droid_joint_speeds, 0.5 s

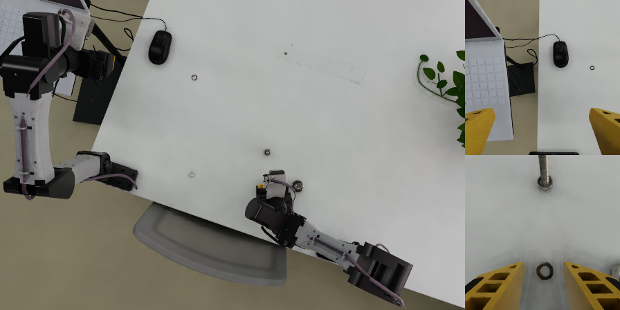R joints 83 92 40 -15 30 54, 121 -101 27, 54 27 -80, 40 -92 -5, 37. L joints 13 76 99 -84 6 11, 273 443 315, 49 0 -87, 1 -100 0, 94. Camera 72 8 1246, 8 3 -100, 32 -95 0

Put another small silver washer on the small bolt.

[0.01, 0.07, -0.01, 0.02, -0.01, -0.01, 0.61, 0.00, 0.00, 0.00, 0.00, 0.00, 0.00, 0.00]
